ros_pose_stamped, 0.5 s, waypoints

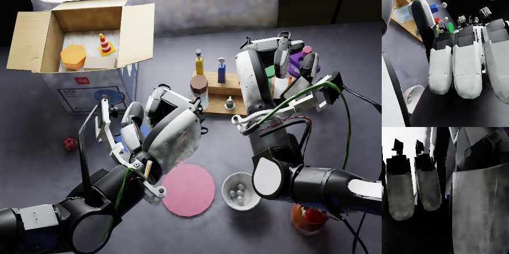R 578 -154 146, 62 -62 -47, -76 -63 -16, 11, tips 40 89 66, 43 52 70, 22 73 5, 37 71 -9, 48 71 -25. L 485 109 143, 58 22 -78, 40 -92 4, 23, tips 45 -96 69, 44 -46 72, 22 -72 11, 34 -72 -3, 47 -70 -18. Camera 136 -7 712, 47 7 -88, 1 -100 -8
right_pose: {position: {x: 0.5778, y: -0.1544, z: 0.1460}, orientation: {x: 0.757, y: -0.401, z: 0.493, w: 0.152}}
right_gripper: {position: 0.0114}
right_thumb: {thumb_x: 0.0402, thumb_y: 0.0891, thumb_z: 0.0655}
right_index: {index_x: 0.0427, index_y: 0.0517, index_z: 0.0703}
right_middle: {middle_x: 0.0221, middle_y: 0.0735, middle_z: 0.0047}
right_ring: {ring_x: 0.0367, ring_y: 0.0714, ring_z: -0.0091}
right_little: {little_x: 0.0484, little_y: 0.0705, little_z: -0.0253}
left_pose: {position: {x: 0.4846, y: 0.1089, z: 0.1434}, orientation: {x: -0.923, y: -0.199, z: -0.327, w: 0.049}}
left_gripper: {position: 0.0232}
left_thumb: {thumb_x: 0.0445, thumb_y: -0.0955, thumb_z: 0.0694}
left_index: {index_x: 0.0441, index_y: -0.0463, index_z: 0.0718}
left_middle: {middle_x: 0.0219, middle_y: -0.0723, middle_z: 0.0109}
left_ring: {ring_x: 0.0345, ring_y: -0.0717, ring_z: -0.0032}
left_little: {little_x: 0.0471, little_y: -0.0701, little_z: -0.0182}

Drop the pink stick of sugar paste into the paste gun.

right_pose: {position: {x: 0.5768, y: -0.1521, z: 0.1433}, orientation: {x: 0.758, y: -0.398, z: 0.500, w: 0.131}}
right_gripper: {position: 0.0076}
right_thumb: {thumb_x: 0.0402, thumb_y: 0.0898, thumb_z: 0.0658}
right_index: {index_x: 0.0427, index_y: 0.0514, index_z: 0.0704}
right_little: {little_x: 0.0483, little_y: 0.0705, little_z: -0.0254}
left_pose: {position: {x: 0.4847, y: 0.1089, z: 0.1435}, orientation: {x: -0.922, y: -0.199, z: -0.327, w: 0.049}}
left_gripper: {position: 0.0292}
left_thumb: {thumb_x: 0.0446, thumb_y: -0.0948, thumb_z: 0.0692}
left_index: {index_x: 0.0441, index_y: -0.0466, index_z: 0.0716}
left_ring: {ring_x: 0.0344, ring_y: -0.0717, ring_z: -0.0033}
